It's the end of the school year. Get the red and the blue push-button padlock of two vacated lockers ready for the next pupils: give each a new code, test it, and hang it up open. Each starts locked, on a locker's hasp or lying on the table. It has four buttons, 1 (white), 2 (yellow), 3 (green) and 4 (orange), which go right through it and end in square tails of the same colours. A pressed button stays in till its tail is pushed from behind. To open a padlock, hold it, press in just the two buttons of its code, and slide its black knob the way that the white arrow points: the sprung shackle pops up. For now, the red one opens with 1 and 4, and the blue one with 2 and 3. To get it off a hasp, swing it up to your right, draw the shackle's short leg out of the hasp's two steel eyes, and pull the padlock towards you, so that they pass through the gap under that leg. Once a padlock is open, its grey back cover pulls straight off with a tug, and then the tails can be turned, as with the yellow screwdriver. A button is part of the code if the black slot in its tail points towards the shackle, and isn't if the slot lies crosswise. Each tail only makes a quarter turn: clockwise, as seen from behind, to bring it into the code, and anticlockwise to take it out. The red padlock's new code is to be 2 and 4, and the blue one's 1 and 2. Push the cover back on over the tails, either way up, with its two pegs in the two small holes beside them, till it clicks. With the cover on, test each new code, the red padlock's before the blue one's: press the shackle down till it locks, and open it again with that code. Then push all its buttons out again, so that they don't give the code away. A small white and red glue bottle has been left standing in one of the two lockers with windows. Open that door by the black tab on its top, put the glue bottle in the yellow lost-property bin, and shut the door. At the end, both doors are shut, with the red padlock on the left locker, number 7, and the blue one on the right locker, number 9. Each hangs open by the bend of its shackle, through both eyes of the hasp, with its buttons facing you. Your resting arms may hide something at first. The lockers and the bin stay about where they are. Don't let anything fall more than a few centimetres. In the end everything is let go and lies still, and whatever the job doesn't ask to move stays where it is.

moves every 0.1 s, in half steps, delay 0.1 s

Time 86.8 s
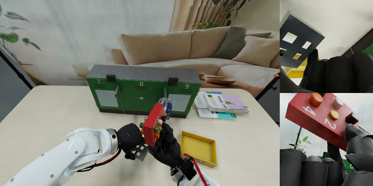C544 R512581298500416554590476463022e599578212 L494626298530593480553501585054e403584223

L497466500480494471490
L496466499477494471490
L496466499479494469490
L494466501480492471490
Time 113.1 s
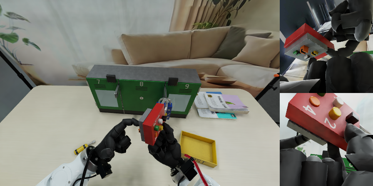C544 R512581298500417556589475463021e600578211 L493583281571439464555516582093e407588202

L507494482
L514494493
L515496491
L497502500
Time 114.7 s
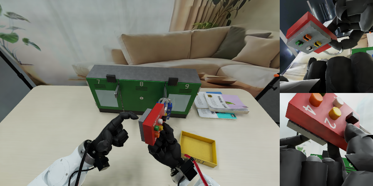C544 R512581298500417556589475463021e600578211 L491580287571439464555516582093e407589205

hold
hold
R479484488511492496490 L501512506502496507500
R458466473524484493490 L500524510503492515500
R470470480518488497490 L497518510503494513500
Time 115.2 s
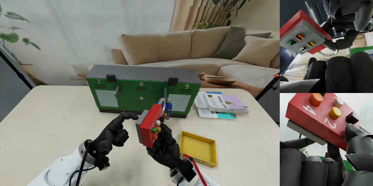C544 R509579296496414551590475465021e600578212 L492582288574442465553517583093e407589205

R471474479518488494490 L494518511503494513500
R457468467525482492490 L493526515504490517500
R471474479517488496490 L491518511504492511500
R471478476518488494490 L491520511504492514500
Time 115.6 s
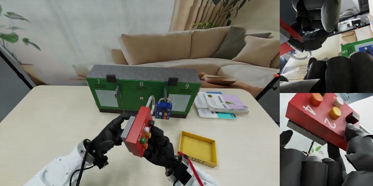C544 R502573290487408537592475471021e599578215 L491586290581451467547520586093e407588204

R459474461526482490490 L489528514506490518500
R475480477517488496490 L490516510504492511500
R476484475517488496490 L490518512504492511500
R463482459526484490490 L487526515506490518500
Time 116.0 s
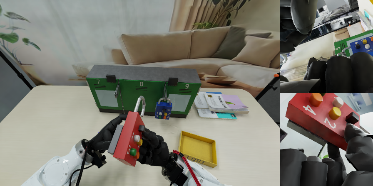C544 R496569285481405525594474476021e598578218 L490590292586459470541521589093e406588204

R457482454530482489490 L481530520506488521500
R460486454530480489490 L479528519506488521500
R462492455529480487490 L479528519509486520500
R463498457529482487490 L478528521509486520500
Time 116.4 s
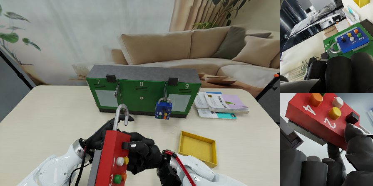C544 R487567274469405498594470483021e597578224 L487597296594475476529522593093e405587203

R466504456529482487490 L476526519509488520500
R468508458528482484490 L473524520509488520500
R471512460528484484490 L471524520509486520500
R472512461528484484490 L471524520512486520500
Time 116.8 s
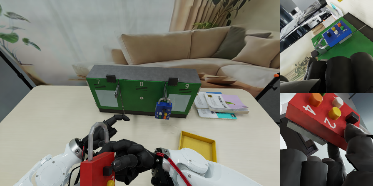C544 R480568265461412474592463488021e595577229 L483603300598491484518519597093e404587202

R474518463527484483490 L468522520512488520500
R476520467530484483490 L467522522511488522500
R479526469530486483490 L465520520511486522500
R480528473528486482490 L465518518512488520500
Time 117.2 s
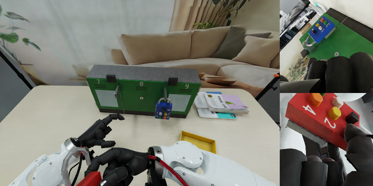C544 R474573257454425451588453490021e594576234 L477608304599508492507512599093e403586201

R482532478528488482490 L465516518513488521500
R483532483528488482490 L461516519513488521500
R486536489528488479490 L462512518513488521500
R489538491529490480490 L461512519513488521500
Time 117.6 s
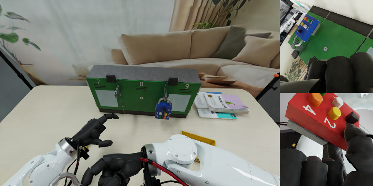C544 R471580253451442435582444487021e593574239 L471611307598521501498504600093e402585200

R491540498529490480490 L460510517515490520500
R492540501528490479490 L459508515515490520500
R494540508529494480490 L459508515515490523500
R495542512529494480490 L459506515515490523500
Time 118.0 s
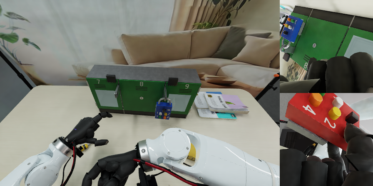C544 R469590252448469420573435479021e591571246 L462614311592537513490491599093e400583198

R499540517528494479490 L459502515516490521500
R499538523529496477490 L460502514516492521500
R501538530531498479490 L460500511515492523500
R502534533529498480490 L459500512517492524500
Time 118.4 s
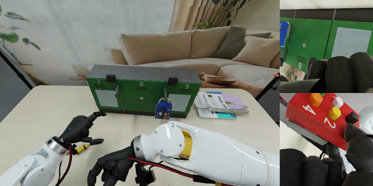C544 R469600256448496415562429466021e589567251 L455615314584550523486478597093e398582198

R502530538529498480490 L461496509518494522500
R504528545531500479490 L461496509518494522500
R506526549531502479490 L462494508517494524500
R506522552531502479490 L464494506517496524500
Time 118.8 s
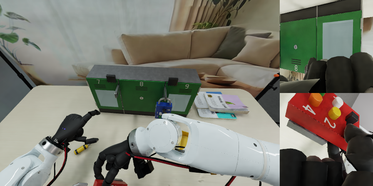C544 R470607264450523417551430450021e587563256 L447614316573560534487464592093e395580197

R508516556529502480490 L465490505517498524500
R508512559531504481490 L465492505517496524500
R511510566531506481490 L468490505519498524500
R509504564531506481490 L469490503517500524500
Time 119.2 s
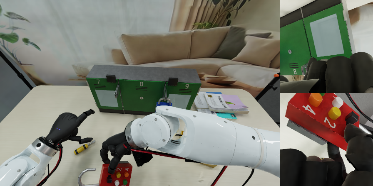C544 R472611276453548426539436434021e584558261 L440613317561567543493450586093e392577196

R511496569532508483490 L467490502517498524500
R511492569531508484490 L472488500518500525500
R505492541518504491490 L484494500509500515500
R505488541518504491490 L484492500509500515500
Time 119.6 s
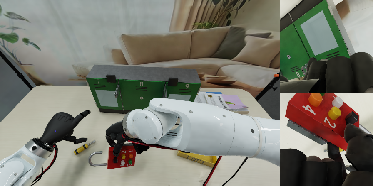C544 R474611289457568441528448420021e582553265 L435611318549570551502440580093e390574196

R511486559527508486490 L481490498515502520500
R506484546520506491490 L484492497511502515500
R506482544519506492490 L484496497509502515500
R510478557525510489490 L481494498512502520500
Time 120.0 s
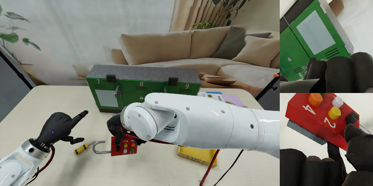C544 R476609299460579454521458411021e580549268 L432610318541571556509435575093e388572195

R507476548519508492490 L486494499510502516500
R507474545521506494490 L487494497509504515500
R511468556526510490490 L484494494512504520500
R507470545521508494490 L485496496509502518500
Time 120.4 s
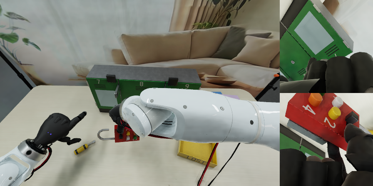C544 R478604309463588470513473405021e579544270 L429609317534572561520431570093e386570195

R505466541519506495490 L489496494507504516500
R510460550525510492490 L488494495509504520500
R507460545522508495490 L488496495509504518500
R502466538518506497490 L492496494507504514500
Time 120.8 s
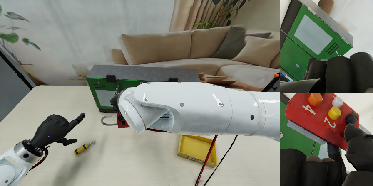C544 R480597319465593487506488401021e577539272 L427608316525572565531430565093e384567195

R504472539517508496490 L492498494505504512500
R501472537515506497490 L494498495505504512500
R501480527510504498490 L497496497504502508500
R501490524506504499490 L498496499502502504500
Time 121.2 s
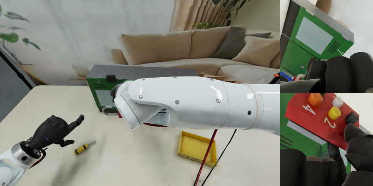C544 R480592326467595498501499400021e575536273 L425608315521571567538431562093e382565195

R498496524e493514499 L497498500
R498498522503502500490e493518499 L497498500503502503500
R497498516
R497498516503500500490 L498498499
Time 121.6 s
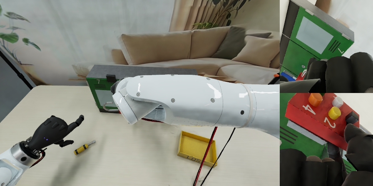C544 R480591330468595501500501400021e573538274 L425608315520571568540431560093e382564195

R499498517 L498498499500500503500
R497498516
R498498512503502500490
R499498507
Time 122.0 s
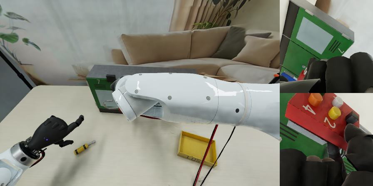C544 R479591333468595502500502400021e572538274 L425608315520571568540431560093e382564195

Re498510499
hold
hold
hold
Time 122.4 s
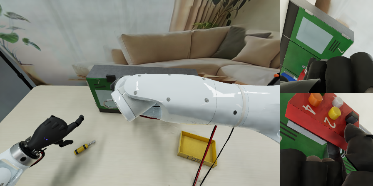C544 R479591333469595503499503400021e572539274 L425608315520571568540431560093e381564195

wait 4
R499498523
R498498540
R498498543
R498498524
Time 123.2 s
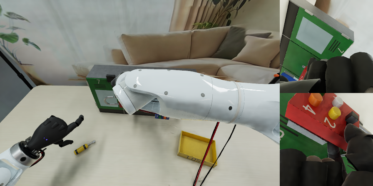C544 R479590338469595503499503400021e570539274 L425608315520571568540431560093e381564195

R498502519
R496504517
R498502512
R500504503
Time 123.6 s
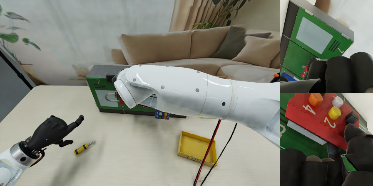C544 R479591343469595504499503400021e569540274 L425608315520571568540431560093e381564195

R501508498
R508508499
R514504499
R510502498
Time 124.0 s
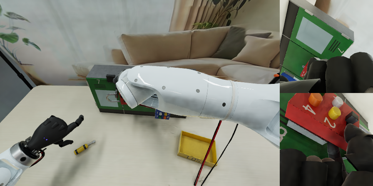C544 R481592343468595504499503400021e570540274 L425608315520571568540431560093e381564195

R508502496
R511502496
R508502496e509510495
Re503510497
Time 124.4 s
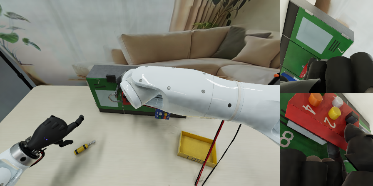C544 R483592343469595504499504400021e572540274 L425608315520571568540431560093e381564195

R497500497
hold
hold
hold
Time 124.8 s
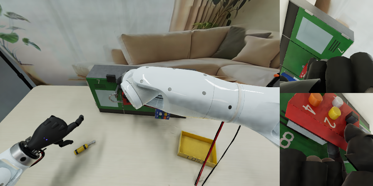C544 R483592343468595503499503400021e572541273 L425608315520571568540431560093e381564195

R511500499
R521500499
R518506497500506516490
R508514494500510531490
R507524488499510536490
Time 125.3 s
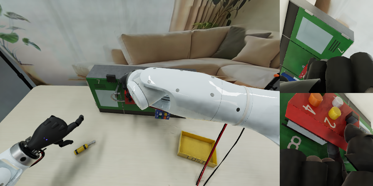C544 R486592343461592505496504400021e576544271 L425608315520571568540431560093e381564195

R506524489500510534490
R505524488500512534490
R502524488499512536490
R502526488500510534490
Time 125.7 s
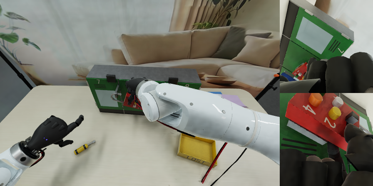C544 R487596342440579510487503401021e582556263 L425608315520571568540431560093e381564195

R500524490500510534490
R499524489502510535490
R496524489502510535490
R496528489502510535490
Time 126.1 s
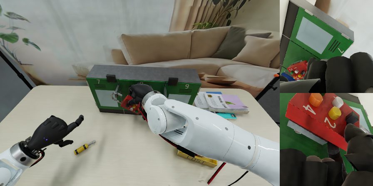C544 R487600340423561517480501402021e584568254 L425608315520571568540431560093e381564195

R495526493503510534490
R492526494503508534490
R492526494503508534490
R491526495503508534490
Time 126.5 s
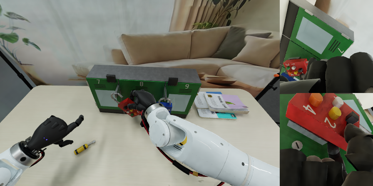C544 R486603340412542523475499403021e582576246 L425608315520571568540431560093e381564195

R488526495503508534490
R488524495503506534490
R487524497503504534490
R487524500505504535490
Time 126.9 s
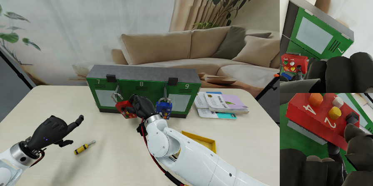C544 R483608339405515529470496405021e576584240 L425608315520571568540431560093e381564195

R486524499505504535490
R486526499503504534490
R484522500503502531490
R490514502500500518490
